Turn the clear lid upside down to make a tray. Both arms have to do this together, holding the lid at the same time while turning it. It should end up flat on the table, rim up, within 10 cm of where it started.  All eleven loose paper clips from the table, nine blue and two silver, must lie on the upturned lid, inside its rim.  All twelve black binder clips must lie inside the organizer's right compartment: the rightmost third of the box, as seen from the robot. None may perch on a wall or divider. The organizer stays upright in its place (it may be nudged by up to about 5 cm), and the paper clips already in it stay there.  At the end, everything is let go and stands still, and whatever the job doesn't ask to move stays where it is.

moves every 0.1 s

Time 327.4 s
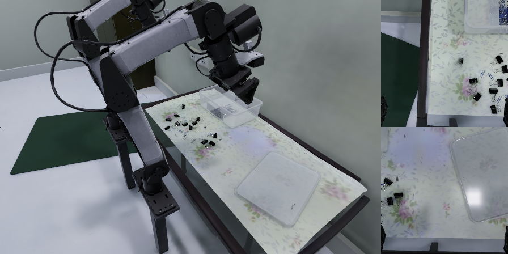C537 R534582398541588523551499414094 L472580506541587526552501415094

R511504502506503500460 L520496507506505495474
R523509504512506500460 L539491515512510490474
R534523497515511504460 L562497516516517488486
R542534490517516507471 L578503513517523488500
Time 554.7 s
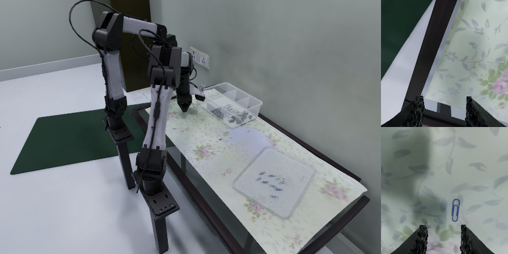C537 R492650485501600506513506401028 L464629515500600500578500437036

R499523494495500502500
R498528493494500502500
R499525493495500502500
R499519495496500501500
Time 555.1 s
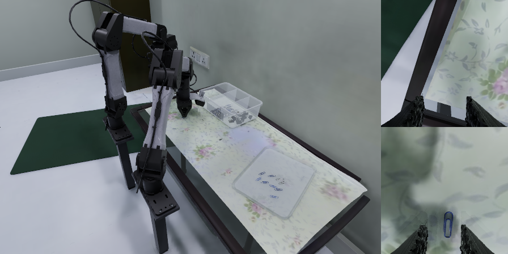C537 R492656483500600500513500401028 L464629515500600500578500437036

R499512496
R499508497
R499505498
R500505498
R500505498
R499505498
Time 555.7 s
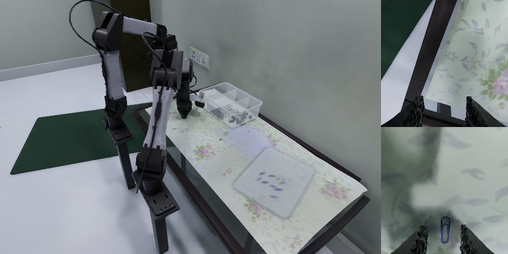C537 R491658482500600498513498401028 L464629515500600500578500437036

R500504499
R500503500
R500503501500500500471
R500503501501500500471
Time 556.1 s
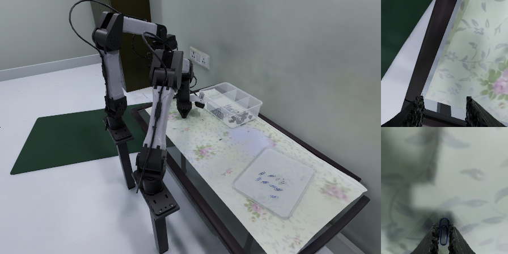C537 R491659482500600499513499401008 L464629515500600500578500437036

R500502500500500501489
R500502499500500501495
R500502499500500501495
R500502499500500501495
R500502499
R500502499
R500502499
R500502499
R497493489495500501495
R495483479491500502495
R500462491497499501495
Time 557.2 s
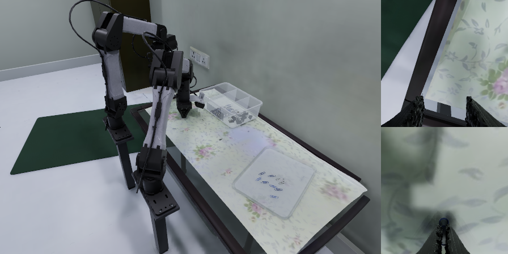C537 R491658481499600496513496401006 L464629515500600500578500437036

R505441505505498499495
R522439487508501499495
R536444458506504499495
R547452427502507500495
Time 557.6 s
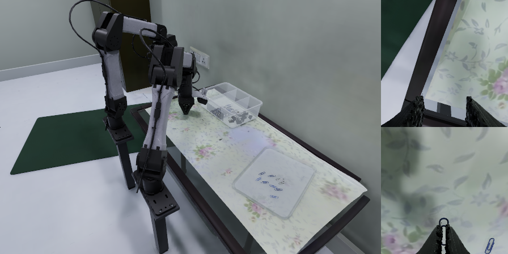C537 R496649473499600496510496401006 L464629515500600500578500437036

R554459422503509499495
R551467425504507499495
R548472430505505498495
R548475433506505497495
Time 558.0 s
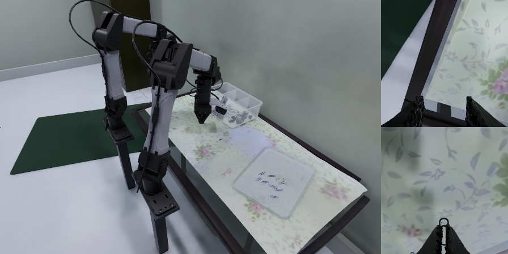C537 R513643445496600494496494400006 L464629515500600500578500437036

R550477433506505497495
R551480432506505496495
R551482432506504496495
R549486430505504495495
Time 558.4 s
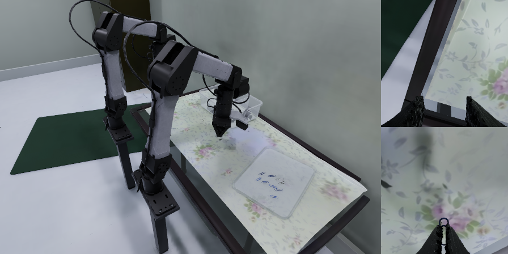C537 R529641421495600496482495402005 L464629515500600500578500437036

R549487431505504495495
R548490430504505495495
R549492430503505495495
R550495430502506495495
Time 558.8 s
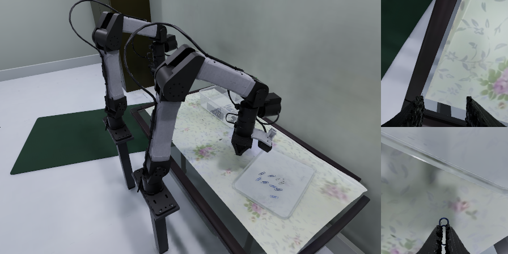C537 R543642396494600498468496405006 L464629515500600500578500437036

R554497431502507495495
R559500437502507492495
R560501442501506489495
R545509460501503491495
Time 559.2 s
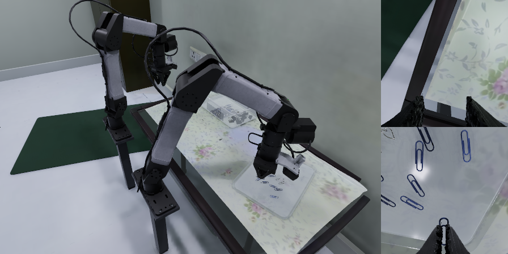C537 R557646374496600500456498410006 L464629515500600500578500437036

R531517474500501494495
R516517488500499497495
R509514495500498498495
R506505497501498497495
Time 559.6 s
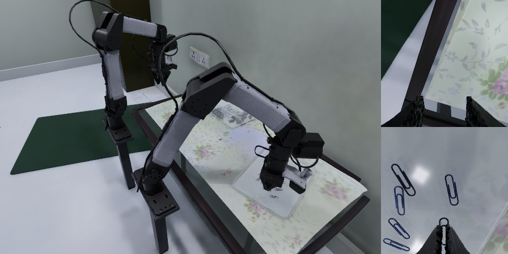C537 R561653370496600500455498411006 L464629515500600500578500437036

R504500497501498497495
R505497498500499497495
R506495498
R505495498
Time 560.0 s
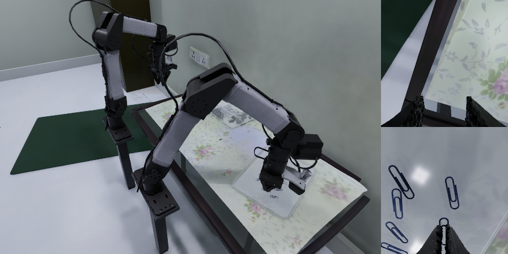C537 R561654370497600500455498411005 L464629515500600500578500437036

R505495498
R504495498
R504495498
R503495498
R503495498
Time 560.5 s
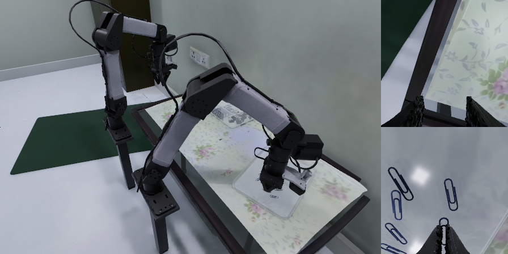C537 R561654370497600500455498410005 L464629515500600500578500437036

R503495499
R503495500
R503496500
R503496500
R503496500
R503496500
R503496501
R503496500
R503496500
